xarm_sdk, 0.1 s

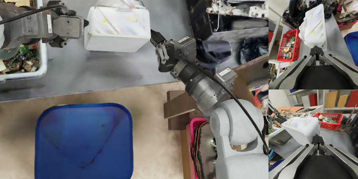R 579 -175 142, 78 50 -37, 50 -86 -12, 0. L 584 -25 154, 36 -59 -72, -91 -6 -41, 0. Camera 293 1 849, 19 -19 -96, -2 -98 19
right.set_servo_cartesian([578.9, -175.4, 141.7, -161.9, -67.2, 13.3])
right.set_gripper_position(0)
left.set_servo_cartesian([584.2, -25.0, 153.7, -150.7, -34.0, -103.5])
left.set_gripper_position(0)

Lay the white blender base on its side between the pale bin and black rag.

right.set_servo_cartesian([561.9, -153.5, 155.2, -156.2, -68.7, 10.6])
left.set_servo_cartesian([564.5, -53.2, 169.9, -147.2, -36.9, -108.5])
